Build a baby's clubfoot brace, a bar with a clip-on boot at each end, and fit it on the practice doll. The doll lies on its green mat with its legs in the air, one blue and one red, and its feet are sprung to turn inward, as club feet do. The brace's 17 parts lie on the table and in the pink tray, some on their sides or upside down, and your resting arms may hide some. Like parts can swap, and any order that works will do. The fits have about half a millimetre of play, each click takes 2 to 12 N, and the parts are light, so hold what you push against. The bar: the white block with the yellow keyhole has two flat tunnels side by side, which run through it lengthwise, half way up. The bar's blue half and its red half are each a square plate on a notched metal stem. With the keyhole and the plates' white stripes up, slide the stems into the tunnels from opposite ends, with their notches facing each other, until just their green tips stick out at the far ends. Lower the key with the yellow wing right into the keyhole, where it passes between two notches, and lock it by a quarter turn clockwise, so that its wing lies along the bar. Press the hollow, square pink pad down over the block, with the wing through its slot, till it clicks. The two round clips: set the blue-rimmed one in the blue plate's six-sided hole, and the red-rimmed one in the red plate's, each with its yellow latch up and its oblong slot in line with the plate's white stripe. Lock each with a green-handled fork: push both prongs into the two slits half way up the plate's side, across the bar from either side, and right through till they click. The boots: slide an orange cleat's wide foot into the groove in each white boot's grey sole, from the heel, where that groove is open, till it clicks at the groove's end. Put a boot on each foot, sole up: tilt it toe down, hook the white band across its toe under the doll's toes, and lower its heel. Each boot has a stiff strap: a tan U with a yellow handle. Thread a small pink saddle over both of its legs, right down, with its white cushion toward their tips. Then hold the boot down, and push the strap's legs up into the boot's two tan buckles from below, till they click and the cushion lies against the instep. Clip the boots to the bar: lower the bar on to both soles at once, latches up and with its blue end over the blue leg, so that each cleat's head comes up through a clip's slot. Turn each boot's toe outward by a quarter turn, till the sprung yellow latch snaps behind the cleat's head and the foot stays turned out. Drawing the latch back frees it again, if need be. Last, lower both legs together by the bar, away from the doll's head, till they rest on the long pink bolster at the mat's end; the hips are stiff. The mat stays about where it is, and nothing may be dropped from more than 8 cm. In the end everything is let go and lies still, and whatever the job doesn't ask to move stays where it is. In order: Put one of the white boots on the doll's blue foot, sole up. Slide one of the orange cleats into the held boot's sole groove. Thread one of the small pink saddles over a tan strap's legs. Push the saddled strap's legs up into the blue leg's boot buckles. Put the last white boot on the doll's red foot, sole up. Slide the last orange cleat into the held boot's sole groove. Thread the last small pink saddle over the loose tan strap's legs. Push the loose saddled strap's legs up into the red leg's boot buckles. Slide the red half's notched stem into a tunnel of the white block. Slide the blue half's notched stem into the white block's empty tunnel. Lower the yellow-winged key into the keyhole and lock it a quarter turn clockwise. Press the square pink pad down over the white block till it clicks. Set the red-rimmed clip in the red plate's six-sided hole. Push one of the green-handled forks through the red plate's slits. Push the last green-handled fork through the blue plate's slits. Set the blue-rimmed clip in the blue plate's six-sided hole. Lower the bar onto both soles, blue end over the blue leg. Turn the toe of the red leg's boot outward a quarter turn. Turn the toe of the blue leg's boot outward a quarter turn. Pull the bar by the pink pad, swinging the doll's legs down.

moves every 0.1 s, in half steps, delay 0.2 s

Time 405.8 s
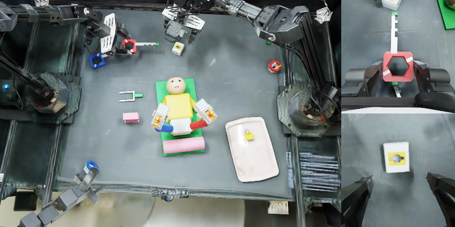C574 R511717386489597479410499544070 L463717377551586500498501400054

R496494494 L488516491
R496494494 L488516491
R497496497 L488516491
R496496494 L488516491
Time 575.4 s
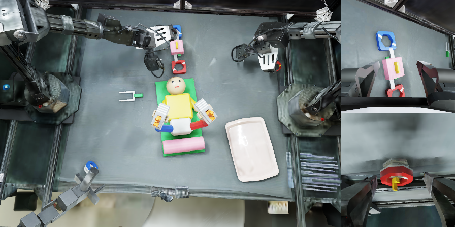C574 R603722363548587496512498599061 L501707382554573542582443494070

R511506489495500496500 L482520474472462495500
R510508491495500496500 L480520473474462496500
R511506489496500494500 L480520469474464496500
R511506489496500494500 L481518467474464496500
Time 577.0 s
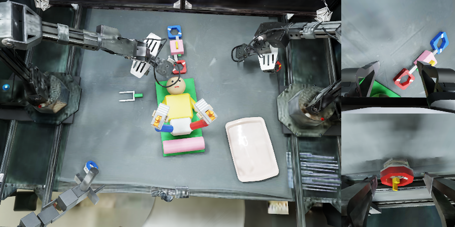C574 R603722363548587496512498599061 L487714363527591532549459577070

R510506491 L493512480490488503500
R510506491 L496510483491490501500
R510506491496500494500 L500510489494494500500
R510506491 L500508494
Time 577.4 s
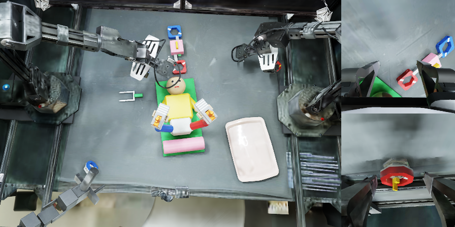C574 R603722363548587496512498599061 L486714360524593529544463581070

R507504494 L501508496
R504504495 L501508496
R507504494 L501508496
R504502495 L501510496
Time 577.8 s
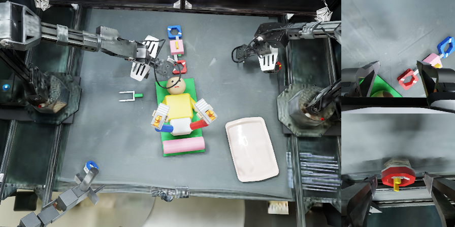C574 R603722362550587495512499599061 L486714359524593529543463582070

R504502495 L501510496
R504502495 L501510496
R504502495 L501508496
R504502495 L501506498
R504502495 L501508498
R504502495 L500506500
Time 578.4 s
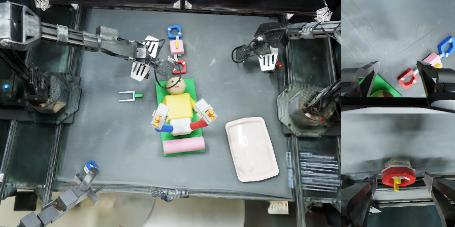C574 R604722362550587495512499599061 L486714359524593528542464583070

R503502497 L500508500
L500508500
L501508498
L498508499
L500508500
L500508500
L498508499
R501500498500500500460 L488512480492488505464
R500500500499500502460 L479514462483474506464
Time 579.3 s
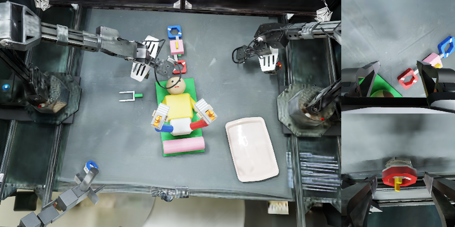C574 R604723362550586494512500599061 L486714359524593528542464583070

R500500500499500502460 L472516446477468508477
R498500499502500501460 L472512440477466510495
R497500501502500501460 L468510438476466512500
R499500502499500502460 L469506436476466512500
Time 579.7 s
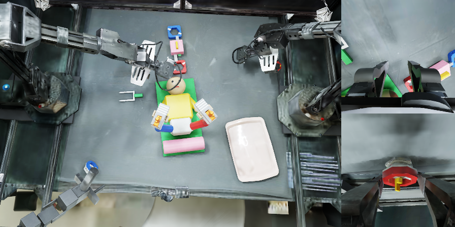C574 R604723361551586494512500599044 L482716352517596522530474592035

R497470501 L468504434476468512500
R497440503 L469500432478468513500
R493446506 L479500455484478509500
R486456509506516511490 L479504455486480509500
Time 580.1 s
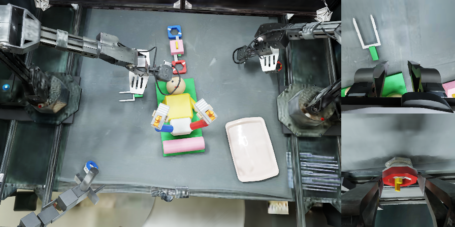C574 R605721361552585493512501599044 L476717341507599511511489599035

R481462510508528518490 L475510449482474512500
R477470515509538521490 L480528458487482510500
R476482517509542521490 L487546478493492506500
R473488520510542523490 L488554491498498506500
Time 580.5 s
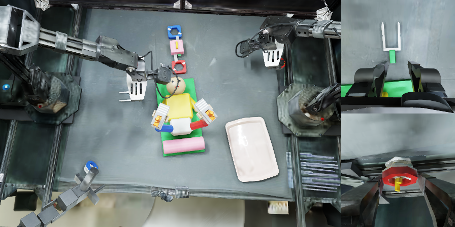C574 R604714360547588489522500598044 L473718333501600502496498600035

R474490522510542523490 L488548498498498506500
R471490525513542522490 L487542499498498506500
R470490527514542520490 L490540498
R466488527514542520490 L489530500
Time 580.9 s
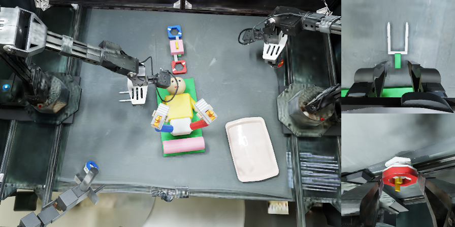C574 R601713362534592482546501589044 L473724331501600500494500600035

R465488529514542518490 L487520501
R461488530515542517490 L489514502
R459488529516542515490 L489514502
R455488527516542515490 L489514502
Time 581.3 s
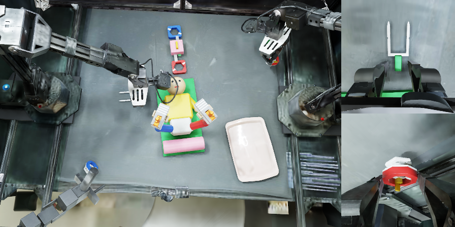C574 R597713364521596480567501574044 L473726331500600500494500600035

R455488527518542514490 L489512502
R451488526518544514490 L489512502
R446488522517542511490 L491510501
R443488519515540510490 L493508502
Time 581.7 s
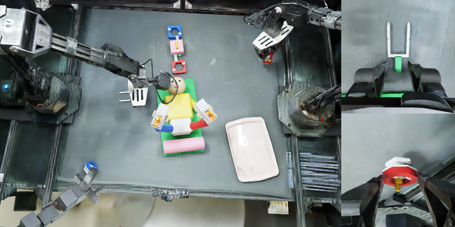C574 R591713366511598482584500554044 L472727331500600500494500600035

R438490515515540510490 L493508502
R435490511515540510490 L491508501
R436490509515540510490 L493508502
R435490507513540511490 L491508501
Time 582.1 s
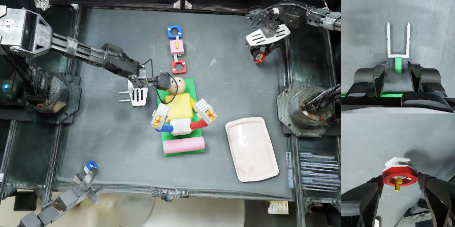C574 R584713367504599486596500529044 L472727331500600500494500600035

R435490507511540511490 L491508501
R437490503510540513490 L493506502
R436488505510540513490 L493506502
R437488503508540514490 L493506502
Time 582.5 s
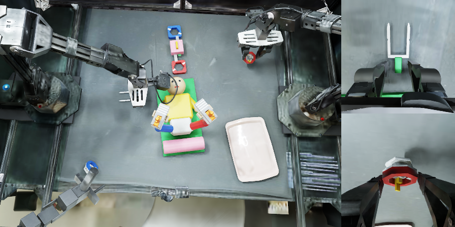C574 R575714366497600491600503502044 L472727331500600500494500600035

R437488501506538513490 L493506502
R438488499506540513490 L493506502
R438488499505540515490 L493506502
R438488499503540514490 L493506502
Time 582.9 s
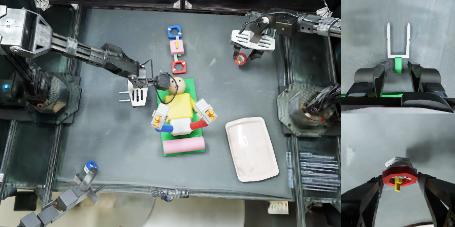C574 R566713365491599495597508476044 L472727331500600500494500600035

R439488498500540515490 L493508502
R436486499500538515490 L493506502
R435486501500538515490 L493506502
R433486502500538515490 L493506502
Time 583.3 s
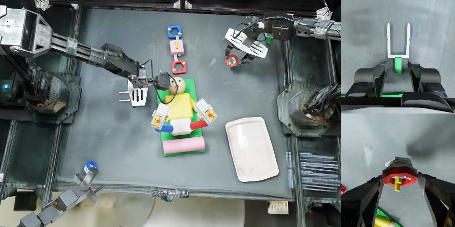C574 R558713363483599497586513451044 L472727331500600500494500600035

R432486504498540516490 L493506502
R431484505498540516490 L493506502
R429484507498540516490 L491508501
R428486508495538517490 L494506500
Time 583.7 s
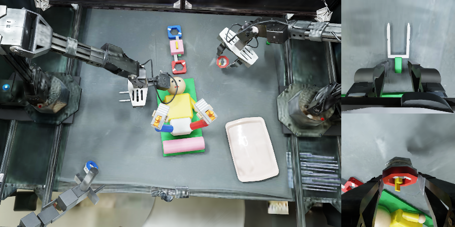C574 R549713362477597500569516429044 L472727331500600500494500600035

R425486510495536517490 L493506502
R424486513495538517490 L493506502
R423486511495538517490 L493506502
R424484509493538519490 L494506500
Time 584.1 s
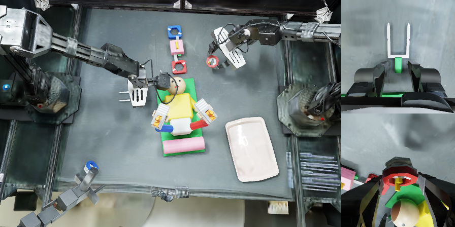C574 R539713362470595502547517413044 L472727331500600500494500600035

R423484511493538519490 L493506502
R424484509490538520490 L493506502
R422484506490536520490 L494506500
R423482504490536520490 L494506500
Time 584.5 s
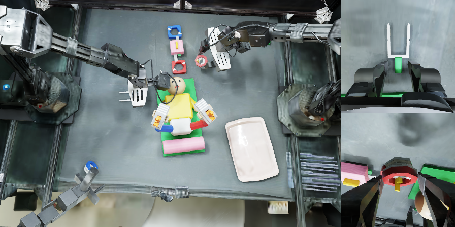C574 R529713363463593504522513403044 L472727331500600500494500600035

R428482504490534520490 L493506502
R447482505494522515490 L493506502
R451484504495518513490 L493506502
R453486505495518513490 L494506500
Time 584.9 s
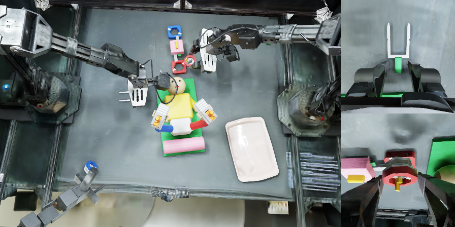C574 R519714362457590505500506400044 L472727331500600500494500600035

R452486501495518513490 L494506500
R456484502497516514490 L494506500
R467488502500508511490 L494506500
R474492505501504509490 L493506502
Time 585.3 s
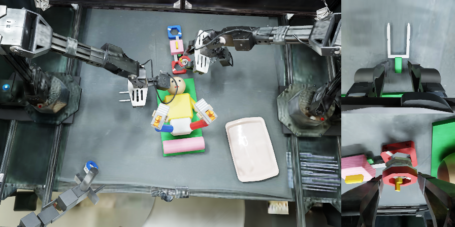C574 R514715362454589506488500401044 L472727331500600500494500600035

R478494506502502507490 L494506500
R481496505502502507490 L493506502
R481496505503502508490 L493506502
R481490503503500508490 L493506502
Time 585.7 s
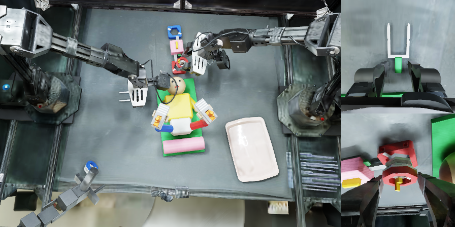C574 R513717362453588506485499401044 L472727331500600500494500600035

R485488500502498505490 L494506500
R489486502 L493506502
R489484502 L493506502
R488484504 L493506502
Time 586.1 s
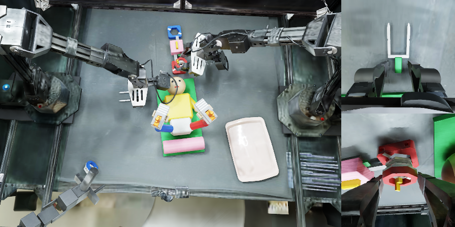C574 R512718362452587507484499401044 L472727331500600500494500600035

R488484504502500505490 L496506500
R486484503502500505490 L494506500
R487484506502500505490 L493506502
R486482503504498506490 L494506500
R486482503502500505490 L495506502
R488484504502500505490 L494506500
R487482506502500505490 L493506502
R486484503502500505490 L494506500
R487484506504500506490 L494506500
R486482503504498506490 L494506500
R486484503 L495506502
R489486502 L493506502
R489484502 L496506500
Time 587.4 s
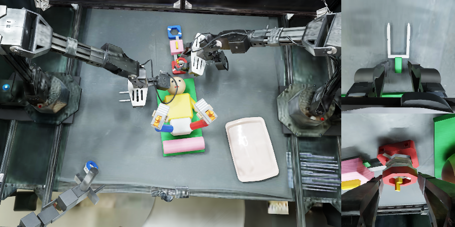C574 R512718362452587507484499401044 L472727331500600500494500600035

R489484502 L493506502
R489484502 L494506500
R489486502 L493506502
R489484502 L494506500
R490486503 L494506500
R490484503 L493506502
R490486503 L493506502
R490486503 L496506500
R491488501 L494506500
R493488502 L493506502
R492488503 L494506500
R492486503 L494506500
R493488502 L495506502
R494488504 L493506502
R492488503 L496506500
R492486503 L493506502
R490490503 L494504500501500503465
R490492505 L496502500501500503465
R490496505 L497502503501500503479
R490500505 L499500504500500500488
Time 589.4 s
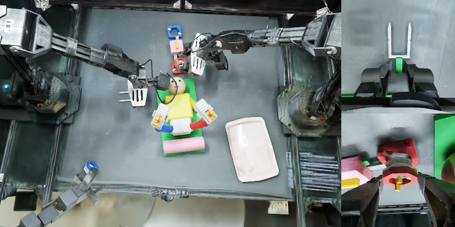C574 R511717362451587507484499401044 L472727330499600499494501600017

R490498503 L500498504500500500488
R493498502 L499498502500500500488
R493498502 L501498503
R492496503 L501496503
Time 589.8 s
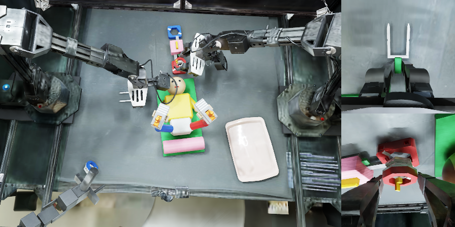C574 R511718362451587507484499401044 L472727330499600499494501600013

R493496502 L503480503
R493496502 L506468502
R495496502 L509458504
R495496502 L512466502
R495496502 L512470502500500494490
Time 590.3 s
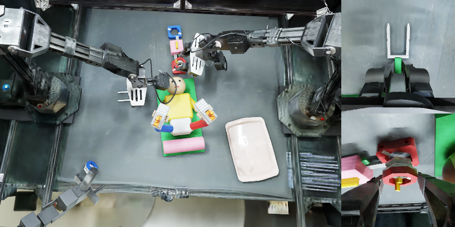C574 R510718362450587507484499401044 L471725330497600499494501600013

R495498502 L510472502
R495496502 L510472502
R495496502 L510472502
R496498500 L512470502
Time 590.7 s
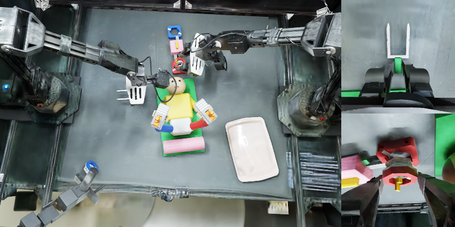C574 R510717362450586507484499401044 L471722330498600499494500600013

L512472502
L510476502
L510482502
L512486502
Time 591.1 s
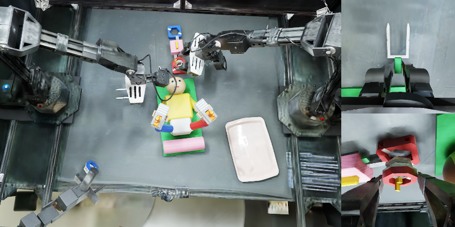C574 R510717362450586508484500401044 L471719331498600499494500600013

L512488502
L512488502
L512488502
L510490502
L510490502
L510490502
L510490502
L510490502
L510490502
L510490502
L510490502
L510490502
L510490502
R500502500 L500486504500484496490
R500504500 L491482507500470496490
R500504500 L481482510500460496490
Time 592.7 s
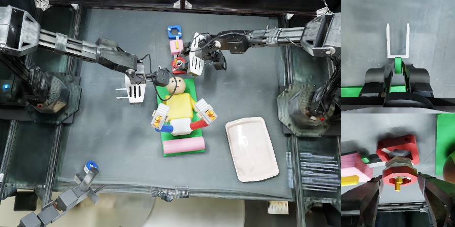C574 R510717362450586508485500401044 L471718331498600499493500600013

R501506503 L474486511501456496490
R500506500 L474488511501456496490
R503508499 L475490509501458498490
R504508501 L476492512501458498490
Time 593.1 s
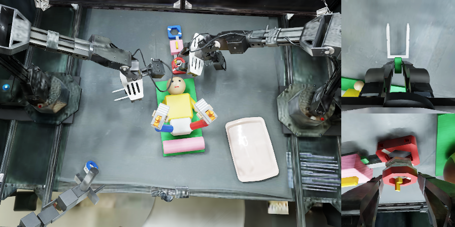C574 R510718363450586508485500401044 L467716331500600499469501595013

R504510500 L479492511501458498490
R505510498 L483494511501458498490
R505510498499500497490 L487496512501458498490
R507510498 L489498511501458498490
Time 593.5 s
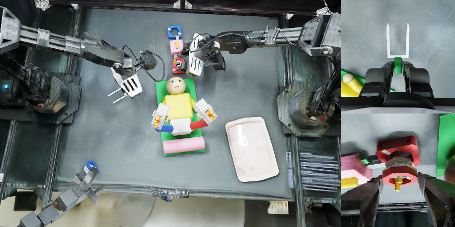C574 R509718363449586508485500401044 L463714333501600500445501583013

R507506498 L491498512501456498490
R505506498 L493498512500456500490
R505504498 L497498514500458500490
R505508498 L495500513500458500490
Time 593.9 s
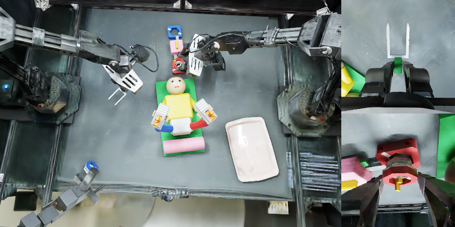C574 R509719363450586507485500401044 L462714334502600500424501565013

R505514498 L496500511498458499490
R507518498 L499500513500458500490
R505520498 L501500513500456500490
R508522497 L503500514500456500490
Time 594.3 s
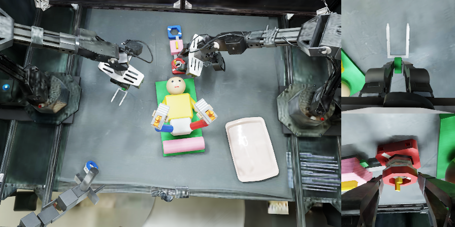C574 R509719363449586508485500401044 L461714335502600500409502542013

R510528495 L503500514500458500490
R513528494496500494490 L505502515500458500490
R517526496496500494490 L507502516500458500490
R517526496497500492490 L507502516500458500490
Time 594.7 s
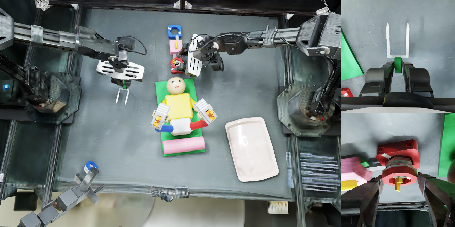C574 R508720363448585508484500401044 L461714337502600500401502516013

R517526494497502492490 L509504516500456500490
R517526494497502492490 L509502516500456500490
R517526494497500492490 L511502517500458500490
R517526494497500492490 L512500518501458498490
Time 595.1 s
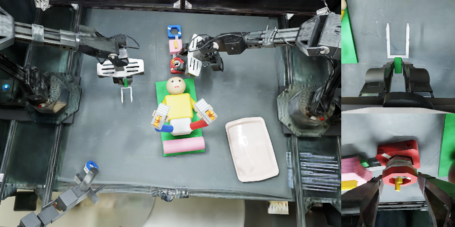C574 R508720363447585509484500401044 L461714339502600500401501489013

R517526494497500492490 L512500518501458498490
R517526494497500492490 L512500518501458498490
R517526494497500492490 L514500518500458500490
R517528494497500492490 L514500520500458500490
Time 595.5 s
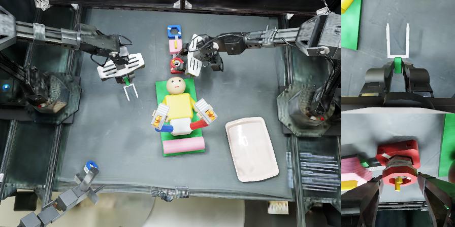C574 R508720363447585509484500401043 L462715340502600500407502463013

R517526494497500492490 L514502520500456500490
R517526494497500492490 L515502521500456500490
R517526494497500492490 L515502521500458500490
R517526496497500492490 L517502522500458500490
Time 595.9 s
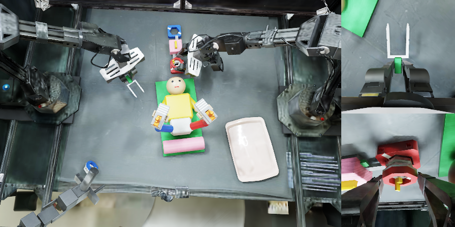C574 R508720363447585509484500401043 L463715343502600500421501439013

R517526494497500492490 L519504522500458500490
R517528494497500492490 L521504523500458500490
R517526494497500492490 L521504523500456500490
R517526494497500492490 L524506527500456500490
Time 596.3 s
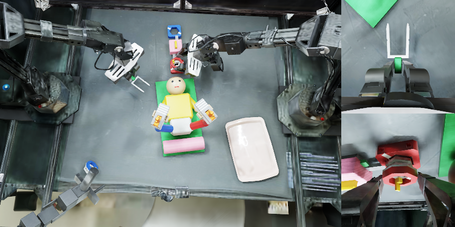C574 R508720363447585509484500401043 L466716345501600500440501420013

R517526494497500492490 L524508527500458500490
R517526496496500494490 L528510528500458500490
R517526494497500492490 L532510528500458500490
R519526495497500492490 L533514530500458500490
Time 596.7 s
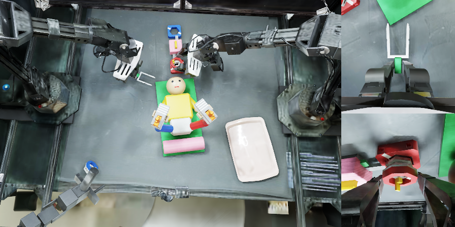C574 R508720363447585509484500401043 L469718349501600500464500407013

R517526494497500492490 L535514531500458500490
R517526494497502492490 L531514529500460500490
R517524494497500492490 L528512528499466502490
R519526497497500492490 L525508525500472500490
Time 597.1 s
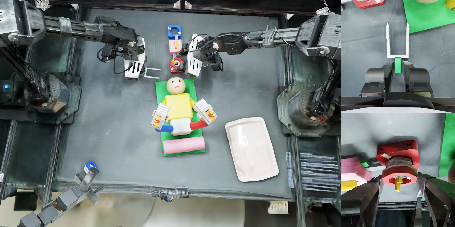C574 R508720363447585509484500401043 L474720353500600500490500400013

R517524496496500494490 L515504517500482500490
R518528492497500492490 L513504511501490503490
R519526495497500492490 L515506510500492506490
R519526495497500492490 L516508508499494508490
